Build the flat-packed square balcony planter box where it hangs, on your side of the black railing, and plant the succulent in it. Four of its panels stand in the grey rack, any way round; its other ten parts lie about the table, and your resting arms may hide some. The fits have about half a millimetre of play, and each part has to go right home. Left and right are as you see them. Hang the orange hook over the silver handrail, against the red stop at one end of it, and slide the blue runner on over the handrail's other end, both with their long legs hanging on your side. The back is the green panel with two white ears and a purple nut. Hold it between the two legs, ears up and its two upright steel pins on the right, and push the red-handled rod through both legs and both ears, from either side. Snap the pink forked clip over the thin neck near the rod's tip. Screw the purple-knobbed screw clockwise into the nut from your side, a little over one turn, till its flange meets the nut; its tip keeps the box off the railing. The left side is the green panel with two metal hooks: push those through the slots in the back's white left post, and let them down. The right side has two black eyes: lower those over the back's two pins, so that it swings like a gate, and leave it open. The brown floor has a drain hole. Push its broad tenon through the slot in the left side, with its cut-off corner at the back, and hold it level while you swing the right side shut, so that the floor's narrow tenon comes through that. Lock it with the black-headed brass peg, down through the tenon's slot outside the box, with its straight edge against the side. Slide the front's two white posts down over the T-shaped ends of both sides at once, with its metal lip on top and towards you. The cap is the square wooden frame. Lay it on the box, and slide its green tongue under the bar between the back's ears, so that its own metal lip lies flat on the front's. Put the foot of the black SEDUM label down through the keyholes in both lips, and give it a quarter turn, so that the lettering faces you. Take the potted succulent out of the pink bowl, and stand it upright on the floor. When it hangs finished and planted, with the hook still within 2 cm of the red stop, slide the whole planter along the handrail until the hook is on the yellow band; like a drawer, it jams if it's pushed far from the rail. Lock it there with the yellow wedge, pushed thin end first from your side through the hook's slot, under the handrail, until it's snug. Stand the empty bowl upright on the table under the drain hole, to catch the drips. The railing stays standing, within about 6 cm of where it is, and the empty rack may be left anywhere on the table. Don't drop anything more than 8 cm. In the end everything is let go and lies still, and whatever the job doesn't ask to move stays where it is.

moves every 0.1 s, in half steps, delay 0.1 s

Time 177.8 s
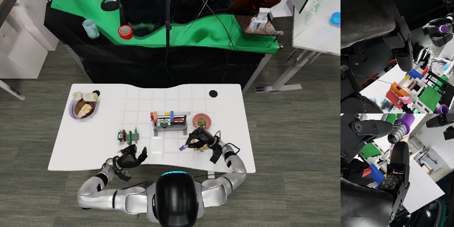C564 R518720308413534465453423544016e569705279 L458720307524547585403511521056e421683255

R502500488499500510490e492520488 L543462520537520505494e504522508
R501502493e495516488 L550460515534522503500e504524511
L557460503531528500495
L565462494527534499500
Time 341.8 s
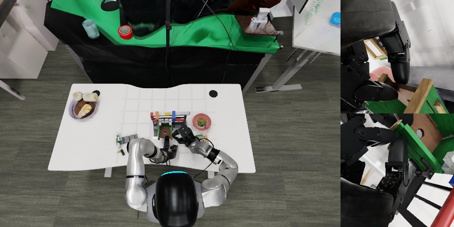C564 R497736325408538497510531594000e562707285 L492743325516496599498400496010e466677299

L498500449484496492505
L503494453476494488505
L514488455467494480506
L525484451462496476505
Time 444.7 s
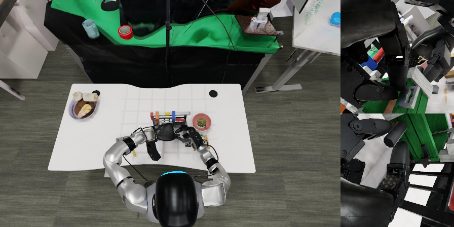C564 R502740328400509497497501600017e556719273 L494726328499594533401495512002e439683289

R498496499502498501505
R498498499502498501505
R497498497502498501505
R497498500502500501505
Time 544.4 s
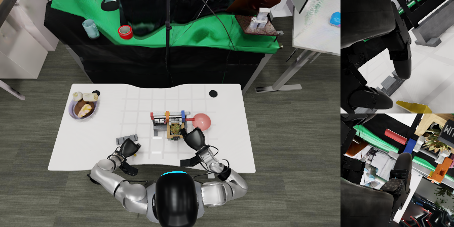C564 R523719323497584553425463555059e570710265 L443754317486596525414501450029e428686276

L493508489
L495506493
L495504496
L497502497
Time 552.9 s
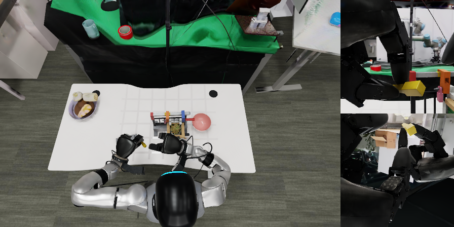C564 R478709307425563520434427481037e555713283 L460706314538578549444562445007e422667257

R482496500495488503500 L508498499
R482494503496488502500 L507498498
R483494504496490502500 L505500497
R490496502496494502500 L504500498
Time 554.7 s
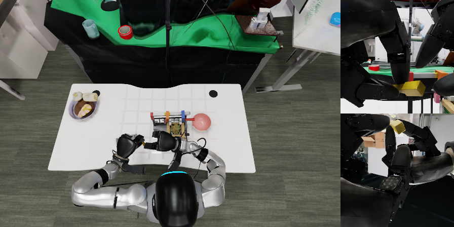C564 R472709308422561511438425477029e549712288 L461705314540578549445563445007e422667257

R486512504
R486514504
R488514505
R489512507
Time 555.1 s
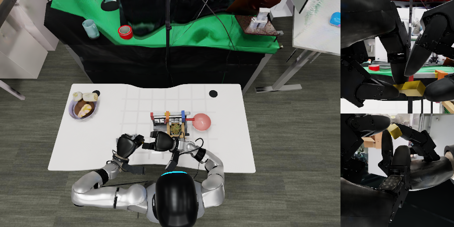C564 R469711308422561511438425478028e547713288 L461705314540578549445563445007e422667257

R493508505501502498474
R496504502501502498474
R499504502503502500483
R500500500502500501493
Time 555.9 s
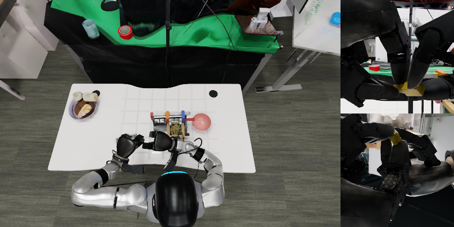C564 R468713309422562512437425478010e546713288 L461705314540578549445563445007e422667257

hold
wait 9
L501500498500500500518
L500500500500500500518
L500500500500500500513
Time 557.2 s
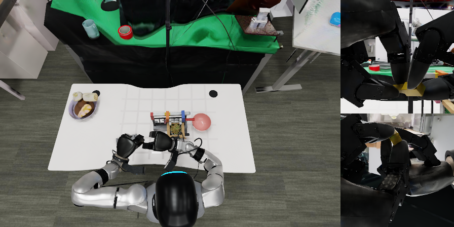C564 R468712309422561512438425477010e546713288 L461705314540578549445563445008e422667257

L497500500500498500509
L496500502499498502507
L496500502500498503506
L497500500502498501505
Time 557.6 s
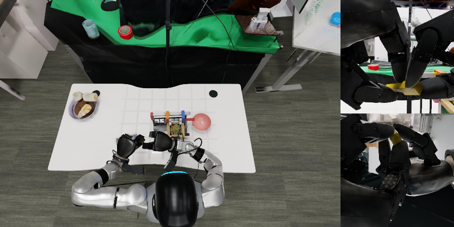C564 R468712309422561512438425477010e546713288 L461706314540578548444562445014e422667257

L497498500502498501505
L500498500501500498505
L500500500500500500505
L500500500500500500505
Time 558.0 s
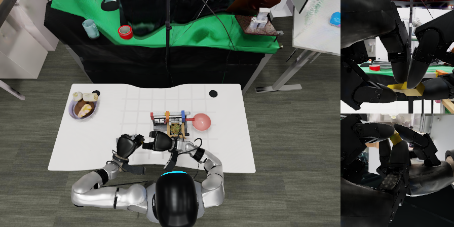C564 R468712309422561512438425477010e546713288 L461705314540578549445562445015e422667257

L500502500500500500505
L500500500500500500505
L500500500500500500505
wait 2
R503502500503502497494 L495492493
R504506501505504494494 L491484489
R512510505512508486494 L481474489
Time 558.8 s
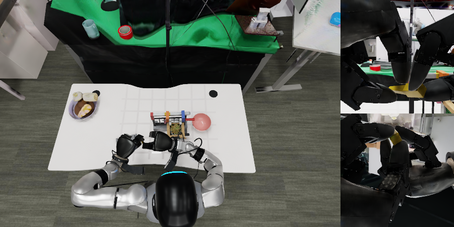C564 R468713309423562513437426477010e547713288 L460705314539578549445562444015e422666256

R518514507517512480494 L478466492497504503500
R525514513523516475494 L463460510495508509500
R527512517526518472494 L453458526491512514500
R528506523527520473494 L463466529486518520500
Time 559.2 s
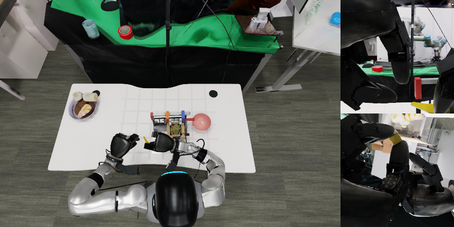C564 R473716312433570525426437476010e549712288 L455699313537580546442559444015e423664250

R527502527527520473494 L477470525485522524500
R525500529529522475494 L496480523485524527500
R524500531529522475494 L505486522486524530500
R524506528529522472494 L512490526489524532500
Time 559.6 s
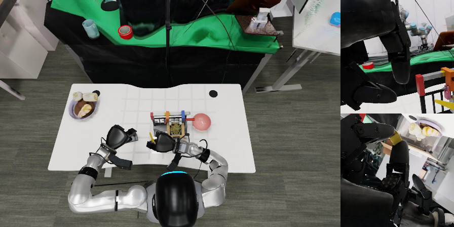C564 R478717317450575543414455477010e552711288 L453696318530589533427544448015e423663253

R524512525527522471494 L514492530490522534500
R528516523527522471494 L521494541493522533500
R532516524526524472494 L526494550496522533500
R535512524523522475494 L535492561498520527500
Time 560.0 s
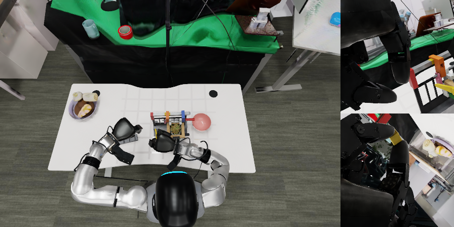C564 R484719321470574560405474483010e554710288 L458697323516596522413524458015e424663262

R535508521519520477494 L543490567502516520500
R530506517517518480494 L541486566504512514500
R527502515516516484494 L544484566503508505500
R525500513514514486494 L541480566504504501500
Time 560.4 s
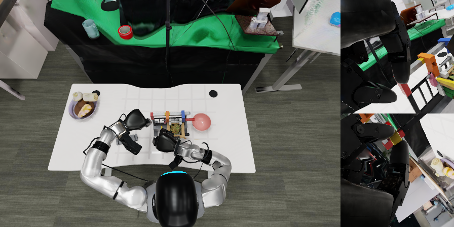C564 R490720325487570570401490493010e555709288 L466698332506598518406512469015e429664276

R524500512512512489494 L542480562504502495500
R519498508509510492494 L534476552505500494500
R513498506507508495494 L525474545503500497500
R509496505505506497494 L519474539
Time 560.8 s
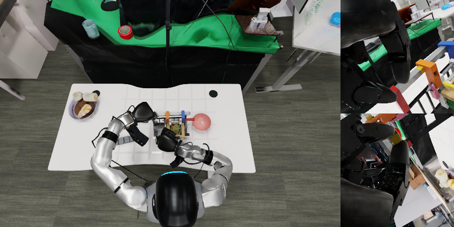C564 R494721326497567574400497499010e556709287 L473699341506599516405510472015e436665285

R507498504505504497494 L517474535501498498500
R506496502 L514474530501496498500
R504496501 L512474526
R503498503503502500494 L512474523503498497500
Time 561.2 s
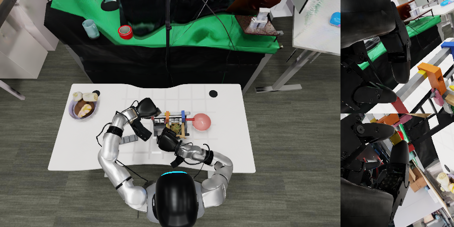C564 R496720327500565576400499501010e557708287 L476699345503599514404507472015e441667290

R503498503 L512474523
R503498503 L510474522501498498500
L509476520499496502500
L507476516
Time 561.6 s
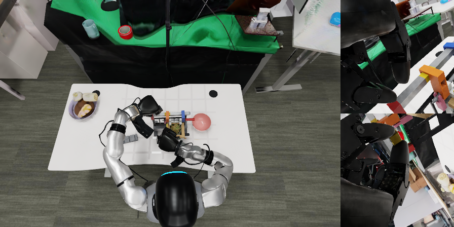C564 R496720327500565576400499501010e557708287 L477699348502599512404505471015e445668293

L504476511
L502474507504498495500
L505476507505500494500
L505476507505500494500
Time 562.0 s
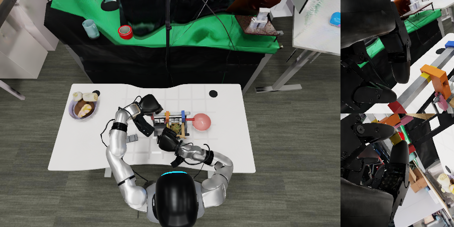C564 R496720327500565576400499502010e557708287 L477699349500600510405503470015e447668294

L506478508507500495500
L506482505
L505490504
L502494501
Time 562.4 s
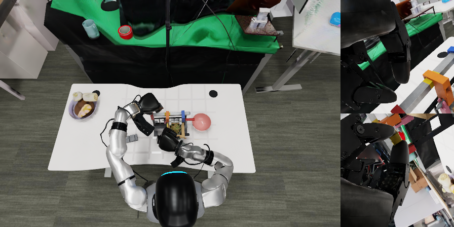C564 R496720327500565576400499502010e557708287 L478697350502599512405505470015e448667294

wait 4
R501498506
R501498511
R500498513
R502500517500498500494
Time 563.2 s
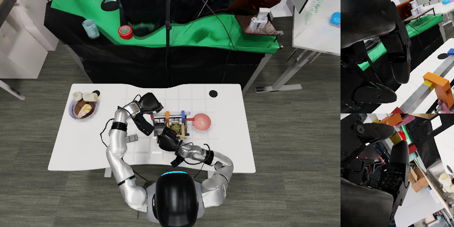C564 R496720328500564577400498502010e557708287 L478696350502599512405506471015e448667294

R502500517
R500500516
R499498510
R501498506
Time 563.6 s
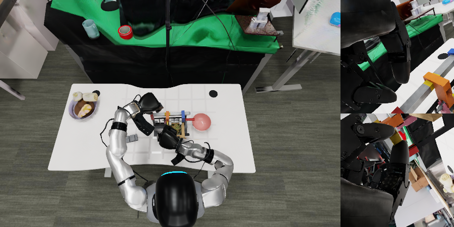C564 R496720330500564577400498501010e557707288 L478696350502599512405506471015e448667294

hold
hold
L493504499500498497500
L486506498502498494500
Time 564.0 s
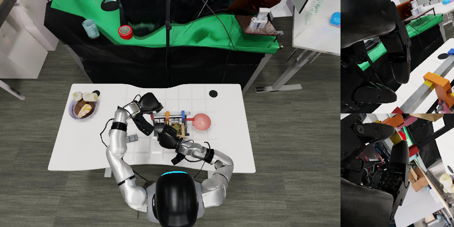C564 R496720331499564577400498501010e557707288 L478696350503599513405506470015e447667294

L467514496504494485500
L454524493507492482500
L439532486512490476500
L434534479515490473500
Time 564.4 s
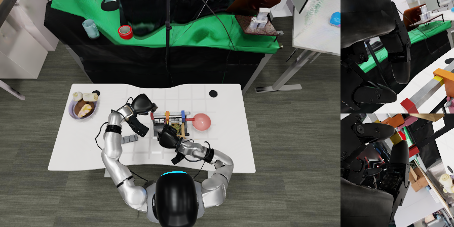C564 R496720331499564577400498501010e557707288 L470697349511598517408517466015e442669291

L453528481512494479500
L464532483520496485500
L466540482529494487500
L473566483529494490500
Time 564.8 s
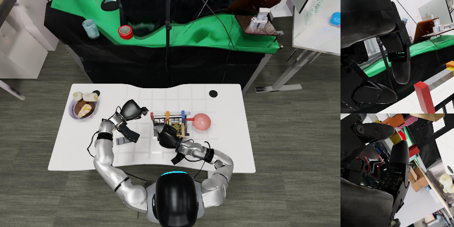C564 R496720331499564577400498501010e557707288 L460702346523593529413533463015e434672285

L499578486528498492500
L513578490524502494500
L516566487521502494500
L520554485518504494500
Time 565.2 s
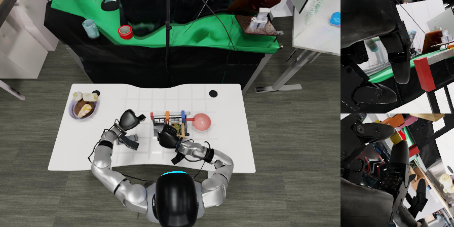C564 R496720331499564577400498501010e557707288 L458714344527586544417544466015e431679282

L521546484512504495500
L520540485509506495500
L517534486508506496500
L512532486507504498500
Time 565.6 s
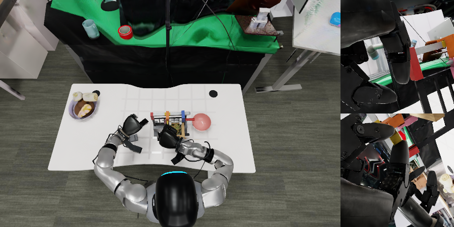C564 R496720331499564577400498501010e557707288 L461720342532580551418550472015e432684282

L505526488
L510522488507502498500
L513522487511502496500
L517524486517502496500
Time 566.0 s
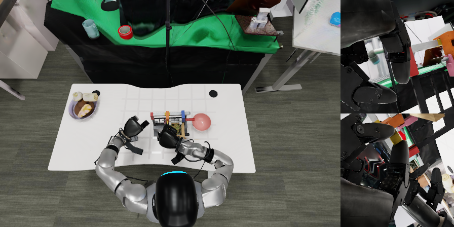C564 R496720331499564577400498501010e557707288 L462722341533576555419553474015e432687282

L517518489514502496500
L513512490513502497500
L512508489511502499500
L509510489506502499500e497518487
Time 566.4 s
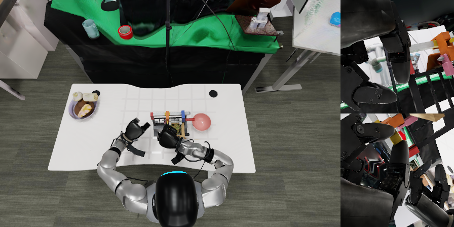C564 R496720331499564577400498501010e557707288 L463724340534570563421557479015e433690281

L509510489e498514490
L508508494
L508506494
L506508492
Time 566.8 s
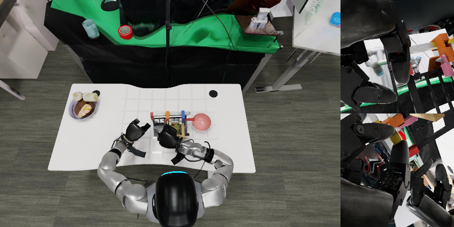C564 R496720331499564577400498501010e557707288 L463724339534568564421558480015e432691280

L505508494
L502506494
L503504497
hold
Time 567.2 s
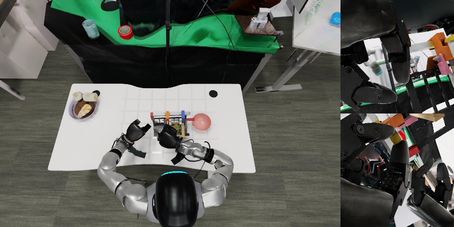C564 R496720331499564577400498501010e557707289 L464725339535569563421558481015e432692280

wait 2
R499502502
R499502504
R499502510
R498500514
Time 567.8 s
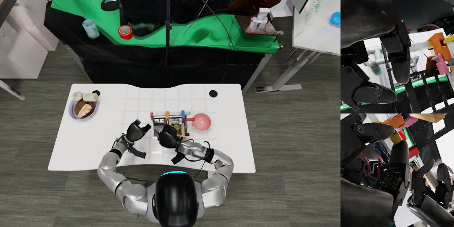C564 R497720331500564577400499501010e557707289 L464725339535569563421558481016e432692280

R497500519
R498498522
R498498524
R499498526500500503494
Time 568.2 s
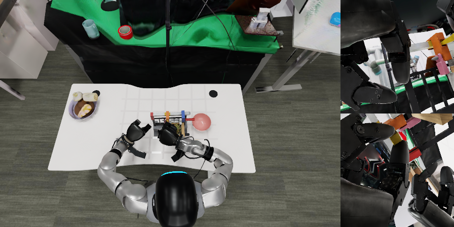C564 R496720335500564577400499501010e556706290 L464725339535569563421558481016e432692280

R499500517
R500498516
R500498516
R500498513
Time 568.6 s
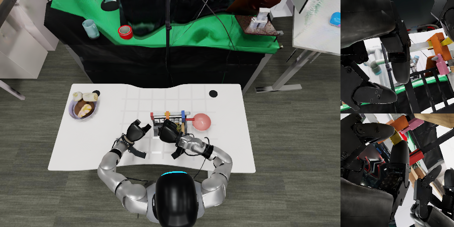C564 R496720338499564577400498500010e556705291 L464725339535569563421558481016e432692280

R500498513
R500498513
R498498514
R498498514
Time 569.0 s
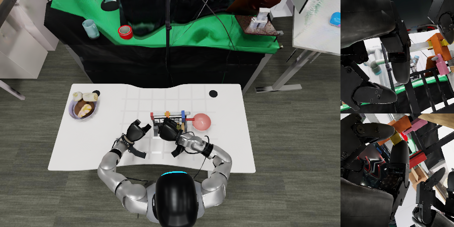C564 R496719340499564577400498500010e555705292 L464725339535569563421558481016e432692280

R499498510
R501498506
R501496506
R501496506
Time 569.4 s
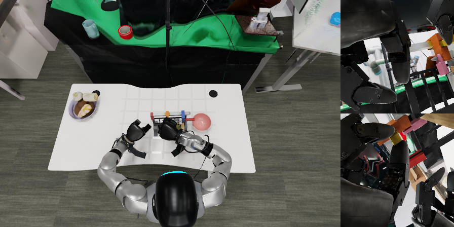C564 R496720340498564577400498499010e555704292 L464725339535569563421558481016e432692280

R502498507
R502498507
R502498507
R501498506
R501496506
R502498507
R502498507
R502498507
R501498506
R501496506
R501498506
R502498507502504501515
R502498507502504501515
R502498507500504500512
R500496503500502500508
R500496500500500500507
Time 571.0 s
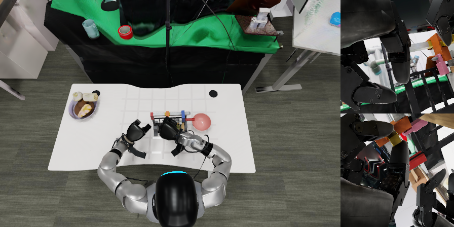C564 R496720341499564577400498501014e555704292 L464725339535569563421558481016e432692280

R500498500502500501506
R500500500500500500505
R500500500500500500505
R498500499500500500505
R498500499500500500505
R498500499500500500505
R500500500500500500505
R500500500500498500505
R500500500500498500505
R499494492500500500505 L492500501499496502506
R503488484500500500505 L485500503497494503506
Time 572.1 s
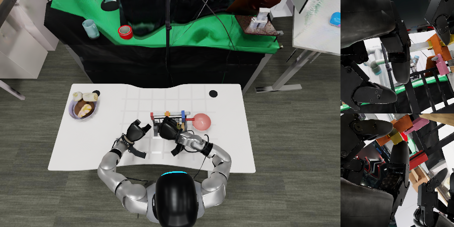C564 R496719341499564577400498501015e555704292 L464725339535569563421558481016e432691280

R502474473500500500505 L465500505495484506512
R503466466497500500505 L451500509494478508511
R508450478492498504505 L433500509491468511517
R514436496488496508505 L425500508488464511515
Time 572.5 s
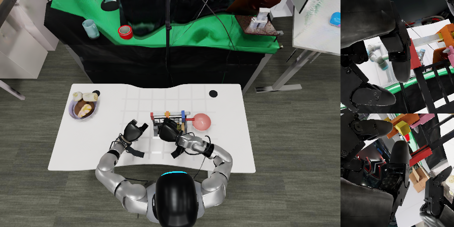C564 R497714337499564577400498501015e556703292 L458726339525573564420553472022e430690278

R517434527489502517505 L431498508487466510520
R515442544490506521505 L445498506488470508517
R519448558492510525505 L454500506489474507513
R531464565495516522505 L463492510489474507518
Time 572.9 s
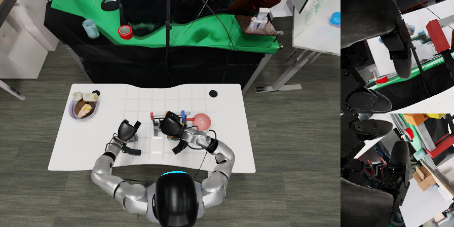C564 R499704341494567574401489503016e557698295 L448726341508579561424544453035e428687275

R545480571495520519505 L473490514488474505516
R553490573496524515505 L480486517487474503514
R540492552497518510505 L487488515493482502510
R547502544495518506505 L501474527496482502517
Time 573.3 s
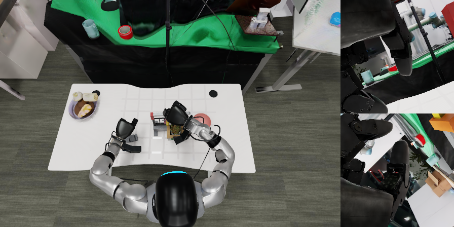C564 R505701352495568573403479513016e557696296 L443726343497584555430538439045e427685275

R557510545493520505505 L515458541497480500515
R570514551492524504505 L526446553498478499513
R550510537495518503505 L520462538498484499509
R554514529492518501505 L515456536500482497513
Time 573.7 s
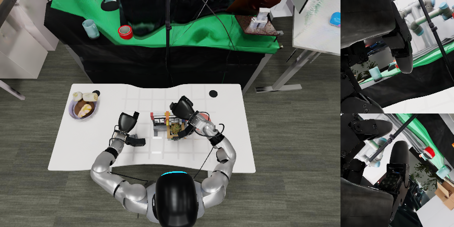C564 R514703358502571571406478525016e558695296 L446720349491585552437535431054e429684278

R563518527489520501505 L515444538503480497512
R579524530487524500505 L523430548505476494510
R557518522492518501505 L513448534505482497508
R558520515489518501505 L510448529505480494511
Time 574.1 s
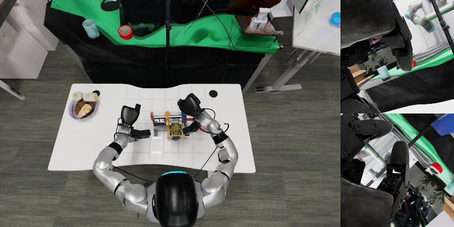C564 R524706362511574566409480537016e560694295 L449713356486585551445536424061e431682282

R566522511486520501505 L508442528504478493511
R582528514483524502505 L513428532505474488509
R584530508480526502505 L512430526503474487511
R584532502480528502505 L512432520503472484510
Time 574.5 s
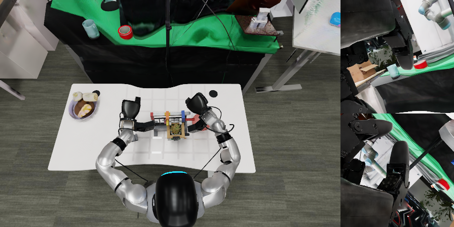C564 R535710364518579559414484549016e562694293 L451704361483586549458539418066e434679286

R574528499482526503505 L511442517502476486509
R570532494481528507505 L517444511500474482512
R574536489478530510505 L520446507497472479511
R560528490482524509505 L515454504498476483509
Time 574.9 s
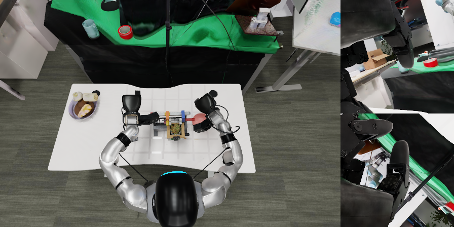C564 R546716362525585546423489563016e565694292 L453696363485588545474540412072e438676289

R550532487481524510505 L525464498494480479512e523492516
R545544480478528513505 L536470494491480474511e529492519
R542560472475532518505 L557474488487480471514
R529562472475530521505 L567484483483484473511
